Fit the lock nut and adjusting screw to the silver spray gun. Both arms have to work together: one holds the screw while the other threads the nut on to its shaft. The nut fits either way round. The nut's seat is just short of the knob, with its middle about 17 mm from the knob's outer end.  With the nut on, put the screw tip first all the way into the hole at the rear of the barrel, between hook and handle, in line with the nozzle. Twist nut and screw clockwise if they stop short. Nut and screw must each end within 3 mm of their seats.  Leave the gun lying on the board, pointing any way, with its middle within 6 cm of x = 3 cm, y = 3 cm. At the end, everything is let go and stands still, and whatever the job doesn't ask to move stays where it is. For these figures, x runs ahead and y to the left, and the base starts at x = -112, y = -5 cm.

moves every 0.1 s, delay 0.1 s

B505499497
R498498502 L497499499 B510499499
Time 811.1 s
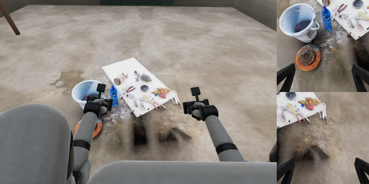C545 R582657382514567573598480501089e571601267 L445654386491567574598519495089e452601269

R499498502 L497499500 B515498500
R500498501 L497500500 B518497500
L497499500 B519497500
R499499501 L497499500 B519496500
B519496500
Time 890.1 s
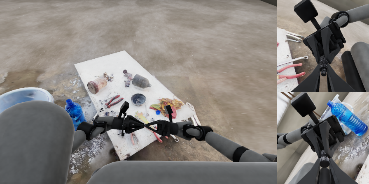C545 R510641334401487503491580560014e590591269 L508641334599514498504462407010e430589261

R497501497 L501501499
R497501497 L501501498
R497501497 L501501499
R497501497 L501502499
R497501497 L501502499
R497501497 L501502499
R497501497 L501502499
R497501497 L501501499
R497501497 L501501499
R497500497 L499501499
R497500497 L496501499
R497500497 L495501498
R497500497 L494501498
R498500498 L493501499
L491500500
L493500500
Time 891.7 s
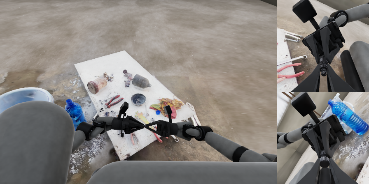C545 R509641334401487502490580559014e590591269 L507641334599513497502462407010e430589261

L494501501
L495502501
R501502500 L496501501
R501502500 L496501501
L496501501
R501502500 L496501501
R501502500 L496501501
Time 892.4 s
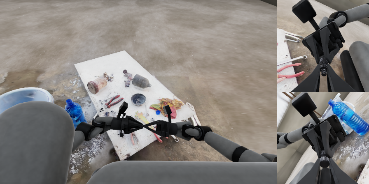C545 R509641334401486502490580559014e590591269 L507641334599513497502463407010e430589261

R502502500 L497501501
R502502500 L498502501
R502502500 L498502501
R502502501 L498502501
R501502501 L498502501
L498502500
L499502500
L499502500
L499502500
L499502500
L499502501
L497501500
L495501500
L494501500
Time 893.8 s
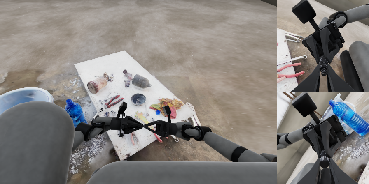C545 R508640334401485502489580559013e590592269 L506641334599512498503463407010e430589261

R502501500 L494501501
R502502500 L495501501
R502502500 L495502501
R502502499 L496501501
R503502499 L496502501
R503502500 L496502502
R503503500 L496502502
R503503500 L496502502
R503502500 L496502502
R502502500 L496502502
R502502499 L496502502
R503502499 L496502502
R503502500 L496501502
R503503500 L496502502
R503503500 L499502502
R502502500 L502503502
R502502500 L502502502500499500516
R503502499 L501502502500499500516
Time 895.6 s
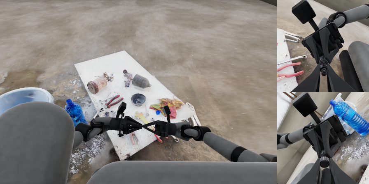C545 R508640333401485501489580559013e590592269 L506641333599512497502462407011e429589260

R502502499 L501502501500500500514
R501502501 L505500498
L506499497
L507498496
L506499496
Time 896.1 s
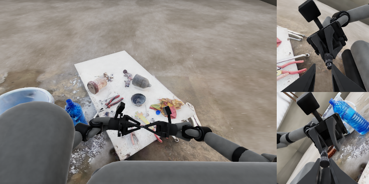C545 R509641333401486501489580559013e590591269 L504642335599514500505462408025e428588260

L489497498499499501520
L472495499498497503520
L464500502492489509511
L465508506487481516500
R501500503506503501490 L475512505486480517500
